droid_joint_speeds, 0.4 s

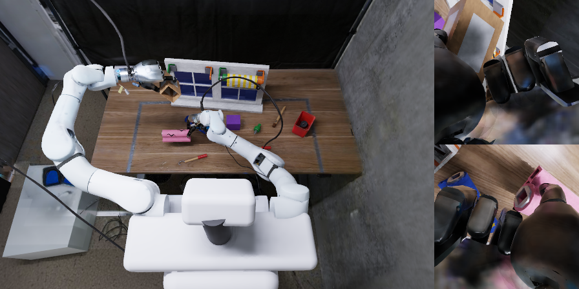R joints -15 -6 -59 -89 -40 -48 56, 512 177 99, -34 33 -88, -93 -3 35, 40, tips -25 -137 245, -24 -190 246, -5 -142 145, 20 -138 143, 37 -147 131. L joints -58 74 107 -79 52 -61 37, 566 240 429, 40 -30 -87, 40 -79 46, 52, tips -47 137 233, -48 202 231, -20 155 132, 0 156 130, 15 166 116. Camera -180 -10 1308, 46 2 -89, 2 -100 -2

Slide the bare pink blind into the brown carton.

[0.11, -0.16, -0.10, -0.43, -0.07, -0.30, 0.28, 0.84, 0.000, 0.000, 0.000, 0.000, 0.000, 0.000, 0.000, 0.000, 0.000, 0.000, 0.000, 0.000, 0.000, 0.000, 0.000, 0.26, -0.03, 0.07, -0.01, 0.43, 0.39, 0.25, 0.69, 0.000, 0.000, 0.000, 0.000, 0.000, 0.000, 0.000, 0.000, 0.000, 0.000, 0.000, 0.000, 0.000, 0.000, 0.000]
